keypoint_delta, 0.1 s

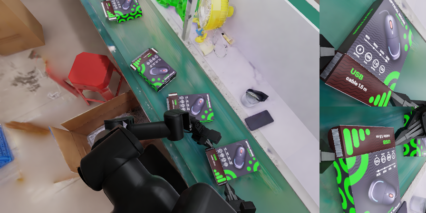R 331 876 -141, -6 65 76, 100 -1 8, 0. L 261 875 65, 58 69 -43, -60 1 -80, 0. Camera 920, 0 95 30, 100 0 0

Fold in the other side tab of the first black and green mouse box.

R498505507499499500499499500 L502506492499500499499500499
